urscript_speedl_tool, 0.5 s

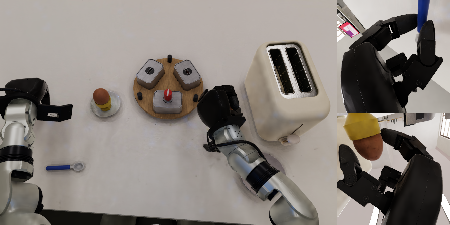R 158 617 341, 64 50 58, -70 7 71, 51, tips 2 53 133, 0 114 129, -40 44 61. L -344 636 334, -9 100 -1, 3 -1 -100, 8, tips -1 -80 128, -1 -93 130, -41 -42 56. Camera 677, 0 89 45, 100 0 0

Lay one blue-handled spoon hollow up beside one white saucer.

speedl(in_tool([0.000, 0.000, 0.000, 0.00, 0.00, 0.00]), a=5) # right
rq_move(97) # right
set_thumb([0.000, 0.000, 0.000]) # right
set_index([0.000, 0.000, 0.000]) # right
set_middle([0.000, 0.000, 0.000]) # right
speedl(in_tool([0.001, 0.000, -0.001, 0.00, 0.00, 0.00]), a=5) # left
rq_move(255) # left
set_thumb([0.000, 0.000, 0.000]) # left
set_index([0.000, 0.000, 0.000]) # left
set_middle([0.000, 0.000, 0.000]) # left
